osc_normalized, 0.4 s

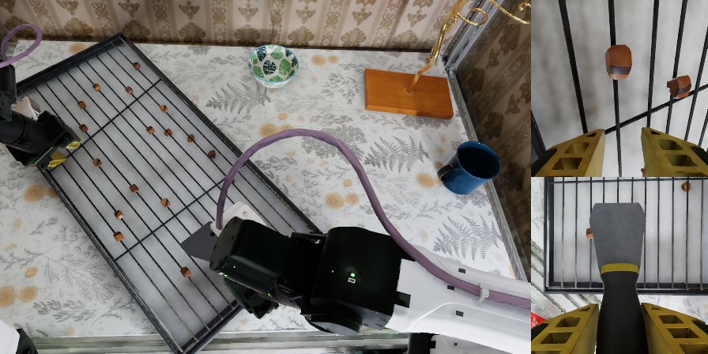R 132 -27 178, 31 31 -90, 66 -75 -3, 31. L 414 331 49, 29 -24 -93, 59 -72 37, 25. Camera -11 -5 727, 47 -8 -88, -3 -100 7

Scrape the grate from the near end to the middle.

[-0.251, -0.089, 0.003, 0.003, 0.027, 0.017, 1.00, 0.000, 0.000, 0.000, 0.000, 0.000, 0.000, 0.45]
